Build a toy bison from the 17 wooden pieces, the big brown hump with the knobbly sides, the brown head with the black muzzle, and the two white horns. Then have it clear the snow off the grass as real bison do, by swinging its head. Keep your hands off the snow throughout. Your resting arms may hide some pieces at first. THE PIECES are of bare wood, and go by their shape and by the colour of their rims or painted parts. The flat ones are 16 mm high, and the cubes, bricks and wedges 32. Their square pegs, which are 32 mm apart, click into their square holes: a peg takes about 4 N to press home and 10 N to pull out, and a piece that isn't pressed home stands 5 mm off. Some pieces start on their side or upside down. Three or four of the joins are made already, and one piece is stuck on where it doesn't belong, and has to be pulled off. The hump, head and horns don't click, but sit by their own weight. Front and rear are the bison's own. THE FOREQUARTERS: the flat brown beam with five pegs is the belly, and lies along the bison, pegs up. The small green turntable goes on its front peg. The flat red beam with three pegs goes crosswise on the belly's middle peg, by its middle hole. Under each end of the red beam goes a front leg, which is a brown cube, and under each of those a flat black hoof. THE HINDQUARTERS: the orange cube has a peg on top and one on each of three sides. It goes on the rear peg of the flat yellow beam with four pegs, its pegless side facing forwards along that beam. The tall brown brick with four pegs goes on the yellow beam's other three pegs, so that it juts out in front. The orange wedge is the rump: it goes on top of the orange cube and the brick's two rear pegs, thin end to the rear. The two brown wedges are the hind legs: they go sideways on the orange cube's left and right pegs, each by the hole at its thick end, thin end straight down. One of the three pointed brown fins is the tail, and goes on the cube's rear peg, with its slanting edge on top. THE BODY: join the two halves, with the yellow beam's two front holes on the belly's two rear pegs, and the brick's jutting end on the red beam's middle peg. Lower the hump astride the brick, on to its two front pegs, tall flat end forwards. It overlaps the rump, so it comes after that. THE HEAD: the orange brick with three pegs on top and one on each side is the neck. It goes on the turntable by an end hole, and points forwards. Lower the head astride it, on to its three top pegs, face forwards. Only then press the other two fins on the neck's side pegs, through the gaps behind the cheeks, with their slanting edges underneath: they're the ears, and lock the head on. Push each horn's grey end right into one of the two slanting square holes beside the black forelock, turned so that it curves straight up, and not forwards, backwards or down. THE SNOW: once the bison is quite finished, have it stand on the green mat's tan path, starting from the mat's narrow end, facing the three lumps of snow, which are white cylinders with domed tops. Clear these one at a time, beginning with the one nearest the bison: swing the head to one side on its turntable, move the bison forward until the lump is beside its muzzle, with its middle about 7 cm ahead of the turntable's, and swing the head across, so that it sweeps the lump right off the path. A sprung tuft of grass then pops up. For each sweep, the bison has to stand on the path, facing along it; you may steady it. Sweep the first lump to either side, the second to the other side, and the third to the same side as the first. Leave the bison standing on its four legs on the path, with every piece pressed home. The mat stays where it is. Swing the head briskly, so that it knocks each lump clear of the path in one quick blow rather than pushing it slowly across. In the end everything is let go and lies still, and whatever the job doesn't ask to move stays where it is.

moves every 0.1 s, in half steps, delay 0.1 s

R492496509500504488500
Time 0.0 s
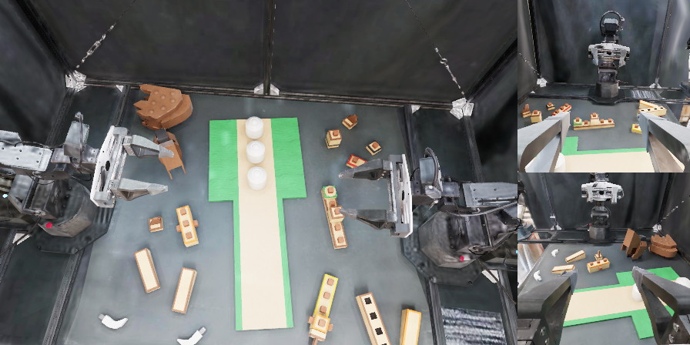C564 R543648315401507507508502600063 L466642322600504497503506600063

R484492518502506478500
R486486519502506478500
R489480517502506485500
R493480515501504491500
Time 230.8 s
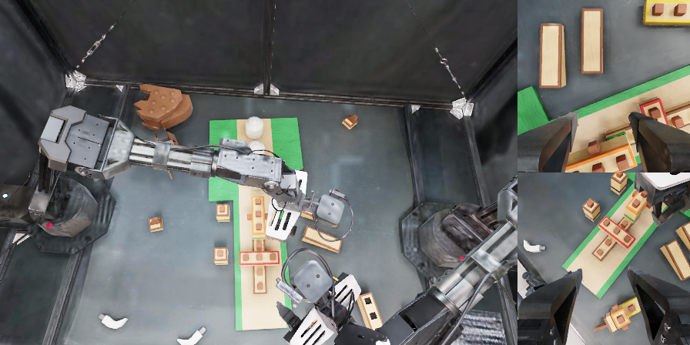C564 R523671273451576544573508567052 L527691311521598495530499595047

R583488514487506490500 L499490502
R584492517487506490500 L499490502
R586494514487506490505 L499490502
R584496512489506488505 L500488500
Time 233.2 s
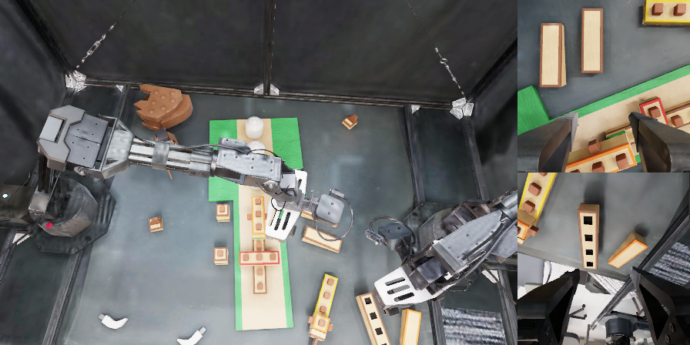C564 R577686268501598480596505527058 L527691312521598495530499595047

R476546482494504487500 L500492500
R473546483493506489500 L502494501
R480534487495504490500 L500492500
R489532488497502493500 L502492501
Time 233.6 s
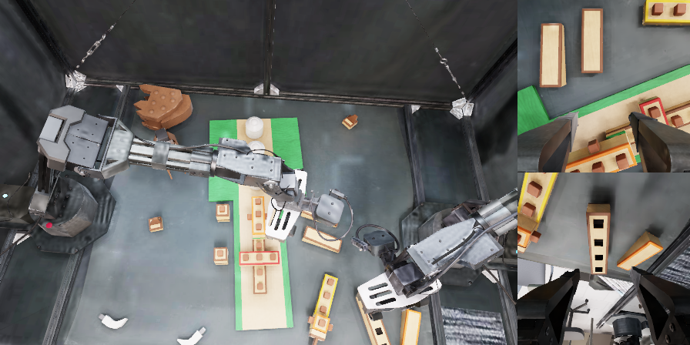C564 R573692266505597476597502524058 L527691312521598495530499595047

R494532491 L500494500
R497530493 L500492500
R503532495 L500492500
R507534497501500494500 L500494500
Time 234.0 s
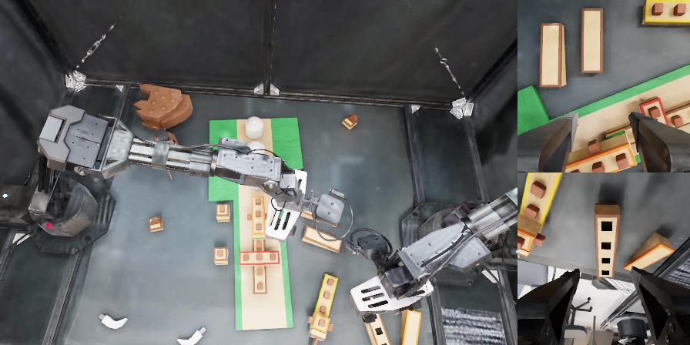C564 R571694264504596474597502523058 L527691312521598495530499595047

R508534498501500494500 L500492500
R511534497501498494500 L500494500
R511532497500498493500
R510526499501498494500
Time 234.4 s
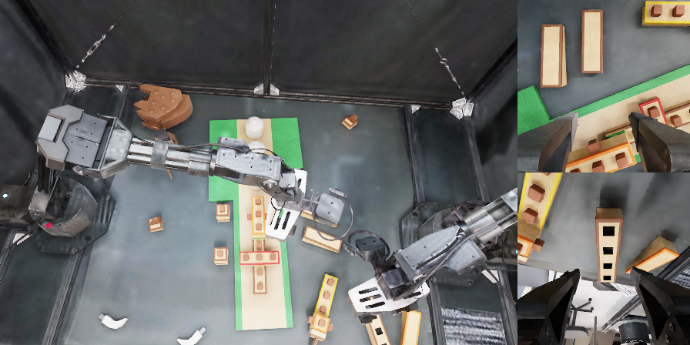C564 R571697264504596474597503523058 L527690311521598495530499595047

R510520499501500494500
R510518499501500494500
R510518499501500494500
R510518499501500494500
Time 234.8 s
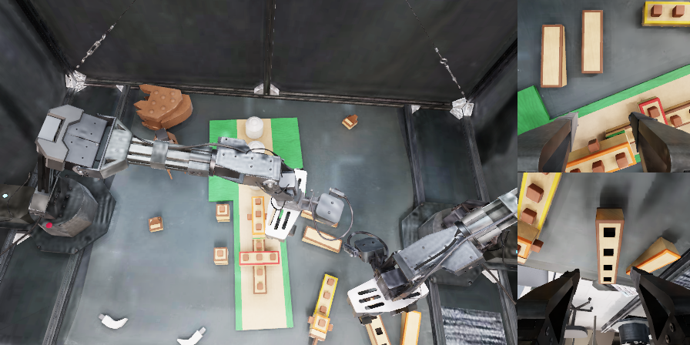C564 R571698264504596473597503523058 L527690312521598494530499595047

R512518500503500492500
R512518500503500492500
R512516500503500492500
R510516499501498494500
R510516499501500494500
R510516499501500494500
R512516500501500494500
R512516500501500494500
R510512499501500494500
R506508499501500494500
R506508499501498494500
R506508499
R503508499
R501508498
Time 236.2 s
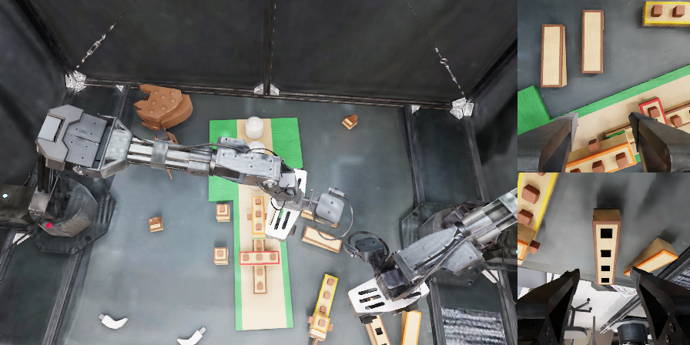C564 R571698264505596474597501523058 L527690312521598494530499595047

R501508498
R502508497
R502508497
R499506497
R499506497
R499506497
R499506497
R500504496
R502504497
R499506497
R499506497
R499504497
R499504497
R503520492
R503538488
R506546487
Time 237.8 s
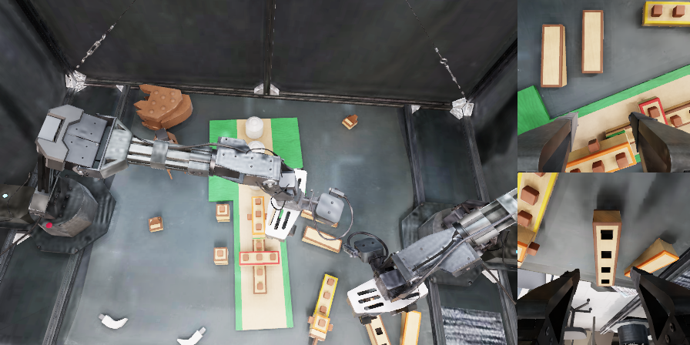C564 R571700264505596474597501523058 L527690312521598494530499595047

R512546489
R513542491
R514532497
R513526499
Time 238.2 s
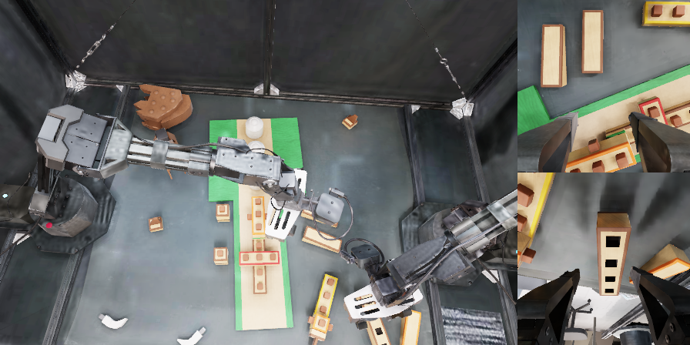C564 R570705262504596474597502523058 L527690312521598494530499595047

R514526497
R514530497
R515530498
R514530497
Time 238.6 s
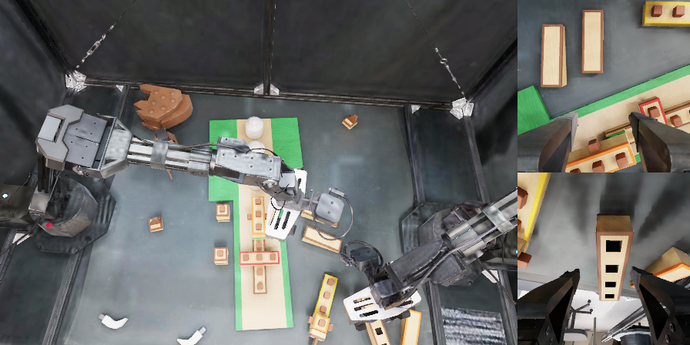C564 R571708261504596474597502523058 L527690312521598494530499595047

R513526499
R514520500
R513516501
R513514501
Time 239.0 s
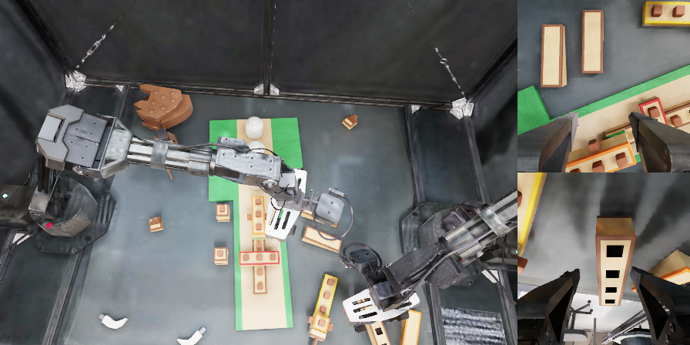C564 R571709260504596474597502523058 L527690312521598494530499595047

R513512501
R513512501
R512512503
R512512503
R512512503
R512512503
R512512503
R511512502
R507506500
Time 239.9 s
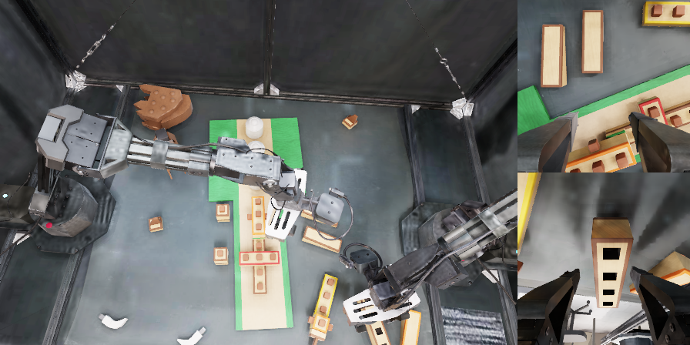C564 R572710261506596474597500523058 L527690312521598494530499595047

R504504500
hold
hold
hold
R502502501500500500460 L496492500490488501500
